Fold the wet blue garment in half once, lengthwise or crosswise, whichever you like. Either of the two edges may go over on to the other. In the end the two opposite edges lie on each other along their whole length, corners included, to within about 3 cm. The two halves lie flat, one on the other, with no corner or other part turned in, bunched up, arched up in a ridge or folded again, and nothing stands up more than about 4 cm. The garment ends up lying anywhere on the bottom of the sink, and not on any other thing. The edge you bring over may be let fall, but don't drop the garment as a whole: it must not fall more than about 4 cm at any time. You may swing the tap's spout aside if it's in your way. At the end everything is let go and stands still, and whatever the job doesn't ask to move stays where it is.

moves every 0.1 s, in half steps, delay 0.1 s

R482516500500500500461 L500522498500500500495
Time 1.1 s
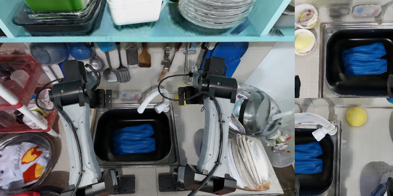C556 R550637345496588547600502505098 L453636340498587549600501502098

R464532498500500500461 L500544498500500500495
R450546494500502500460 L501562492500498500489
R447546490500508500460 L502564486500498500491
R461532490500510498460 L502548486
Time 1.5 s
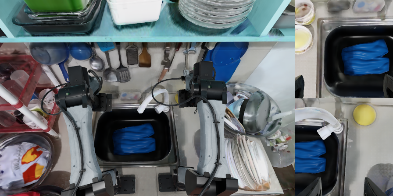C556 R542644345494589546600502509039 L453646340499589546600500502088

R464530494500512498471 L501552490500498502490
R462532500502514498486 L501560492500496502491
R462532498502512498500 L501560490
R460528500502514498500 L501562488498494500491
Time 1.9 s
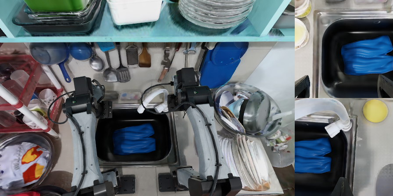C556 R533651344494589544600502509000 L453658339499590544600500503077

R455524505502514498500 L503564490498494500491
R457520507504514500500 L503558492498494500495
R456518517502514500500 L503562492498492500491
R451516525500512498500 L503564494498492500491
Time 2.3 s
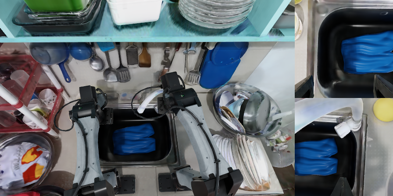C556 R524656345495589545600502508000 L453671337498592540600500505066

R453512527500510498500 L503560492498492500500
R458498532504510498500 L501562494496492500491
R460482538510510501500 L501568494496492500491
R463474540512510503500 L503564494496494500500
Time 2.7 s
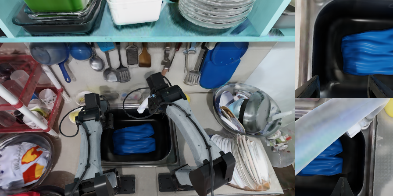C556 R516661347497591541600500507000 L453683336497593537600500508053

R465476542510510501500 L503570494494494499491
R465478546510508501500 L502576496494494499491
R467480543510506501500 L503574494492494499500
R469480545508506503500 L503574492492494499500
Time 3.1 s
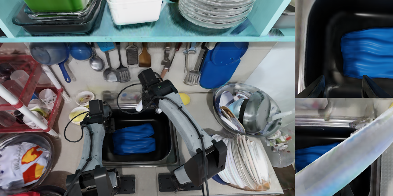C556 R510660352498591542600499506000 L453695335496594535599500511042

R468480551508506503500 L500576496494494499500
R470480549508504503500 L501572494494494499500
R475480547508504503500 L503576492492496499500
R477480548508504501500 L503576494494496499500
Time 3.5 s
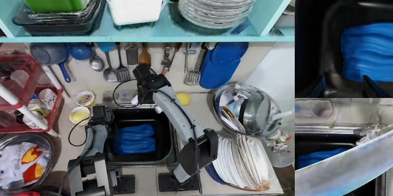C556 R505660359498591542600500505000 L453708335496595532599500513042

R479480544508504501500 L503570492494496499500
R484482538508504501500 L503572490
R486482533508502501500 L502576496
R491482527508502501500 L503558492
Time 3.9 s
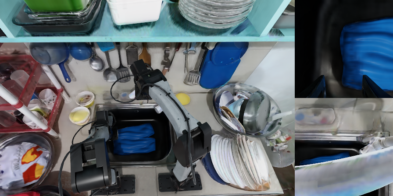C556 R502660364498591542600500504000 L453721335496595531599500514042

R502482504508502501500 L505556489
R510482485506502501500 L502558498
R530474465506502501529 L502560496
R550462451508502501529 L503552488
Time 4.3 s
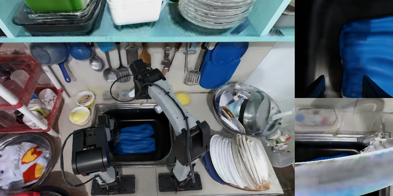C556 R503661364499591542600500504006 L453731335496595531599500514042

R559454444508502503518 L503540494
R564446453506502503536 L502532498
R558448464504500500535 L502530496
R547454473504498500516 L502524496
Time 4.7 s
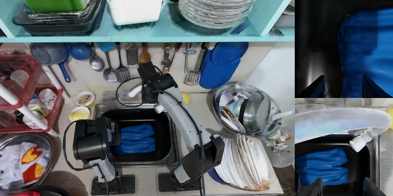C556 R511654355499590544600500503055 L453738334496595529599500514042

R534454482506496503500 L502518498
R521456488508496505500 L502512498
R515452496508498505535 L502510500
R510450497508498505535 L502508500
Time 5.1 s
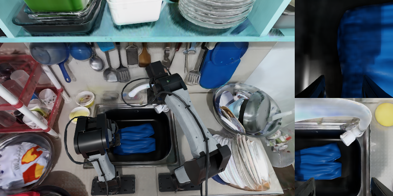C556 R517651352500591542600498503072 L453741334496596529599500514042

R508450499508498505516 L502508500
R508458501508498505500 L502508500
R506462501508498503500 L502508500
R506466501506500503500 L502506500
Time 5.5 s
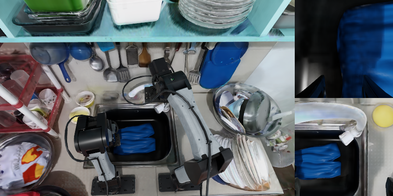C556 R519647351499590543600499503097 L453742333496596529599500514042

R508464501506500503500 L502506500
R506468503506500503500 L502506500
R504476504 L502506500
R502482504
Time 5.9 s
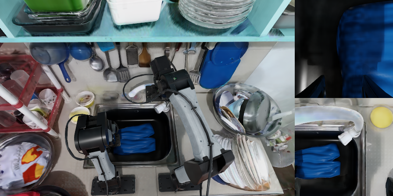C556 R520643350499590544600499503097 L453743333496596529599500514042

R501486506
R501486506
R501486506
R502484504
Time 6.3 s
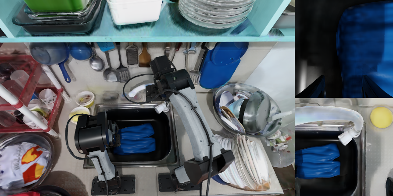C556 R520643350499590544600499503097 L453743333496596529599500514042

R502488504
R500494502
hold
hold
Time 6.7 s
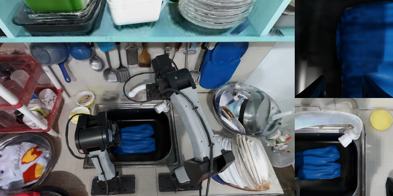C556 R520641351498589546600500503097 L453743333496596529599500515042

hold
L500504504
L499508508
L499510510
L499510512
L496510516
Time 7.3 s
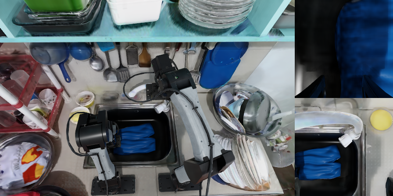C556 R520641351498589546600500503097 L453745333496596528599500515042

L496508516
L496508514
L496508516
L500500500500500500500
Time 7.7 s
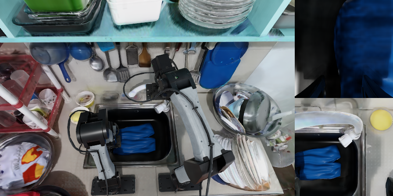C556 R520641351498589546600500503097 L453747333496596528599500515042

L500500500
hold
hold
L500500500500500500460
L500500500500500500460
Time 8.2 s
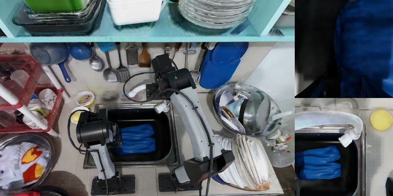C556 R520641351498589546600500503097 L454747334496596529599499514030

L492502497498498504483
L496502496498500500493
L496502496498500500493
L498502496498500500493
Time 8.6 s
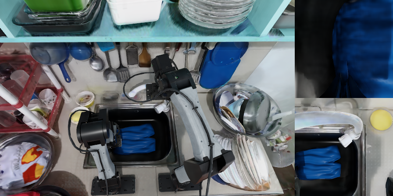C556 R520641351498589546600500503097 L454747334496596529599500515009

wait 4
L502484500
L504468502502500498493
L515442506504500496493
L524420519511500495493
L543406529513500491493
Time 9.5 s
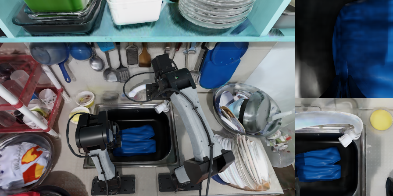C556 R520641351498589546600500503097 L455743331497597525599499516009

L560404537515502490493
L575404545517502488493
L583406552520500486493
L587418552520498484493
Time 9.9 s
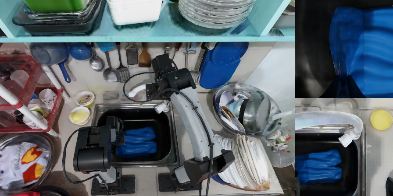C556 R520641351498589546600500503097 L463731331500597524599496514009

L589426552518494484493
L573440546516494486493
L577446547518494486493
L585448546518494486493
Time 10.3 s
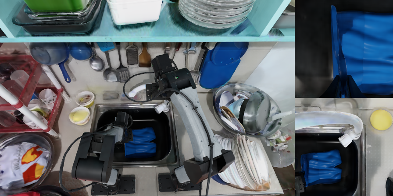C556 R520641351498589546600500503097 L475724333505597524599492513009

L579450547517494488493
L583456548516492486493
L590464544514494485493
L582470541513494487493
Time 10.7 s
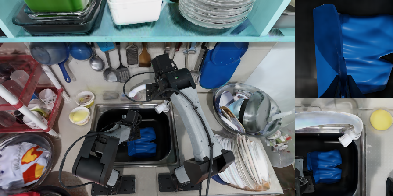C556 R520641351498589546600500503097 L486721335508596527598488513009

L584482542513492487493
L590492544513492487493
L582492541511494487493
L576504541511494487493
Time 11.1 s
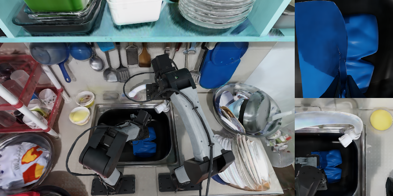C556 R520641351498589546600500503097 L498723337511596527598485513009

L576516541513494487493
L568518536511494489493
L561526531511494489493
L555530532511494489493
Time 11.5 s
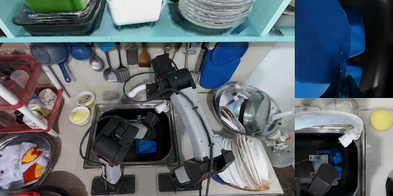C556 R520641351498589546600500503097 L507730340514595528597481513009

L551532528509496491493
L538516522507496493493
L528512519507496493493
L526512519507496493493
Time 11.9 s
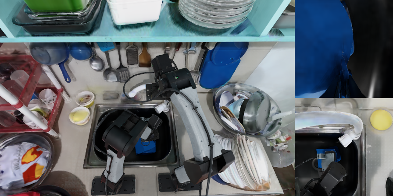C556 R520641351498589546600500503097 L512737341517594530597478514009

L526516517507498495493
L525512515507498495493
L524506517507498495493
L524504517507498493493
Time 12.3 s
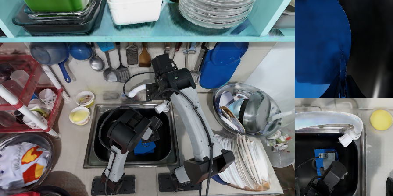C556 R520641351498589546600500503097 L513741342517594530596478515009

L526502517507500493493
L526502517507500493493
L528500517507500493493
L528496517507500493493
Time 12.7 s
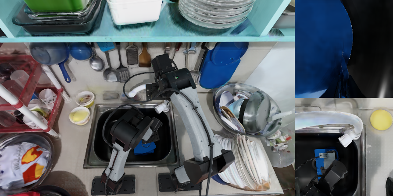C556 R520641351498589546600500503097 L513744342517594530596478515009

L528492517507500493493
L528490515507502493493
L528490515507502493493
L528490515507502493493
L526490515507502493493
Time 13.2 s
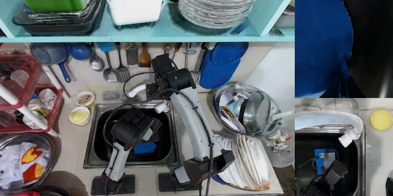C556 R520641351498589546600500503097 L513745342517593531596477516009

L525492513505502494493
L519492510505502494493
L513492508
L508494505
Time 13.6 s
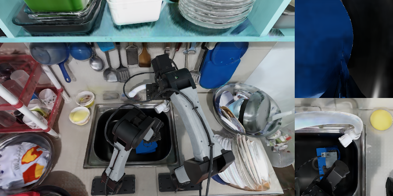C556 R520641351498589546600500503097 L515744343519592533596475515009

L504496502
L504496502
L504496502
L504496502
L502496502
L502496502
L502496502
L502496502
hold
L502496502
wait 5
L500498500500500500523
L500498502500498500523
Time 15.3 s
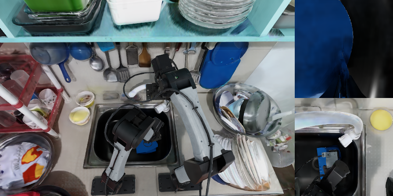C556 R520641351498589546600500503097 L516744344520592534596474514012

L498498500500498500515
L492502495
L492502495
L492502495
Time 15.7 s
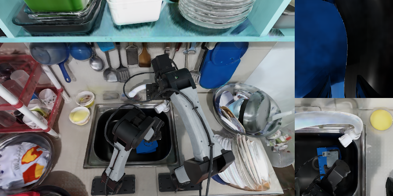C556 R520641351498589546600500503097 L517743344521592534595473514030

L489478491
L485454488
L466426484501500506500
L446416478503502510500
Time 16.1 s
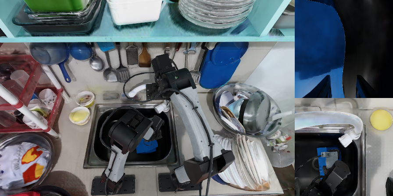C556 R520641351498589546600500503097 L517738344521592533595473514030

L424420473506504517500
L408428478509506523500
L394440478509508529500
L388446479509512531500
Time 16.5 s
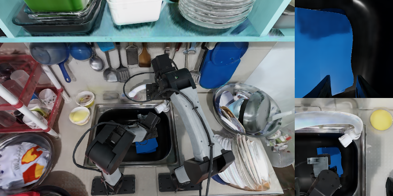C556 R520641351498589546600500503097 L507721340517592536597477513030

L385448481509512531500
L386450479508514533500
L387450481507514531500
L387450481505514531500
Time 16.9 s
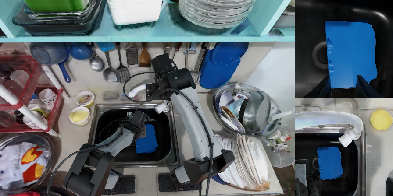C556 R520641351498589546600500503097 L490709337507591541599488510030

L393446484501514524500
L401438489502514520500
L441454501503514512500
L479470512503516506500
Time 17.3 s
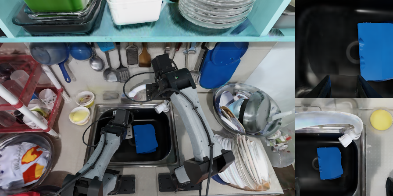C556 R520641351498589546600500503097 L471700333497591542600499510030

L499494506498514504500
L500500502496508502500
L500500504498506502500
L500498504
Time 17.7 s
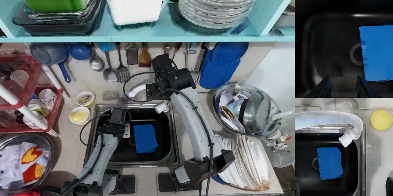C556 R520641351498589546600500503097 L470697334497590544600501505030

L500500504
hold
L498504500
hold
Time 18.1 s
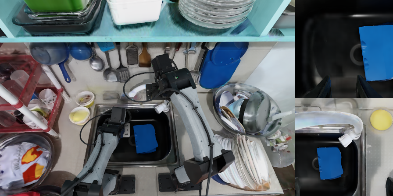C556 R520641351498589546600500503097 L470697334498590543600501503030

hold
hold
hold
hold
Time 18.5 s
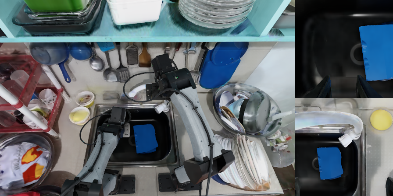C556 R520641351498589546600500503097 L470697334498590543600501503030

hold
hold
hold
hold
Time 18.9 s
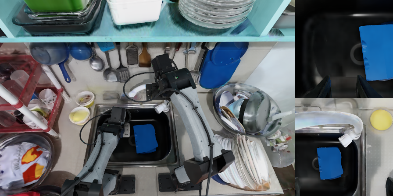C556 R520641351498589546600500503097 L470697334498590543600501503030

hold
hold
hold
hold
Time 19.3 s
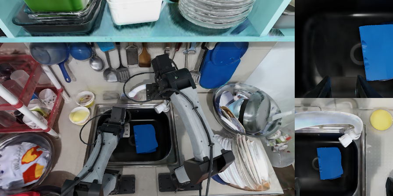C556 R520641351498589546600500503097 L470697334498590543600501503030

done
